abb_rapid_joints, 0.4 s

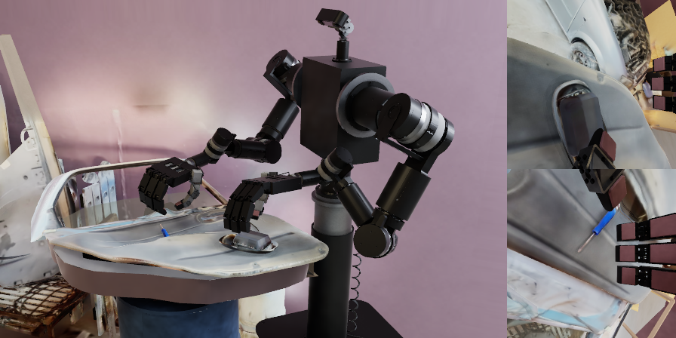R joints 135 -110 -99 -58 -129 -25 111, 645 -6 237, 3 86 -50, 98 -12 -14, 41, tips -22 92 161, -32 133 161, -37 155 138, -35 173 111. L joints 61 89 143 116 65 -87 140, 433 267 282, 78 -44 -44, -45 -89 10, 104, tips -29 -94 162, 25 -206 205, 17 -229 179, 17 -247 147. Camera 949 1674 999, -32 -88 -34, -94 34 0
T_ROB_R: MoveAbsJ [134.6,-110.0,-99.2,-58.3,-129.1,-24.6,111.1], vmax, fine, tool0;
T_ROB_R: g_MoveTo 40.9;
T_ROB_R: Set_thumb [-21.7,92.5,160.9];
T_ROB_R: Set_index [-32.1,132.8,160.9];
T_ROB_R: Set_middle [-36.6,154.8,137.7];
T_ROB_R: Set_ring [-34.7,173.2,110.9];
T_ROB_L: MoveAbsJ [60.6,88.6,143.3,116.4,65.3,-87.2,140.2], vmax, fine, tool0;
T_ROB_L: g_MoveTo 103.5;
T_ROB_L: Set_thumb [-29.0,-94.5,161.7];
T_ROB_L: Set_index [24.5,-205.6,204.8];
T_ROB_L: Set_middle [17.0,-229.3,178.9];
T_ROB_L: Set_ring [17.1,-246.6,146.9];

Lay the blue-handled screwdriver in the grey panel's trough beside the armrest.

Stop;
